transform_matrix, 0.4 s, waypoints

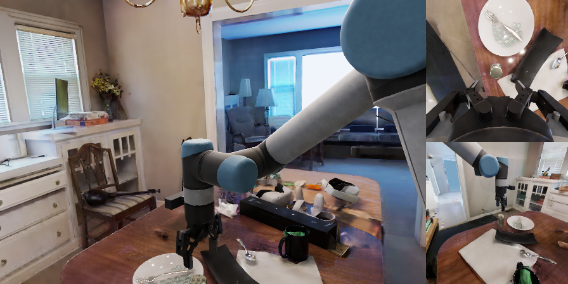R 572 42 173, 0 1 -100, -4 -100 -1, 85. Camera 134 533 595, 61 -77 -18, -79 -61 -3
matrix: 0.999 -0.036 0.003 0.572 -0.037 -0.999 0.006 0.042 0.003 -0.006 -1.000 0.173; gripper: 0.085

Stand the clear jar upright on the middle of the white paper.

matrix: 1.000 -0.001 0.003 0.579 -0.001 -1.000 0.006 0.050 0.003 -0.006 -1.000 0.156
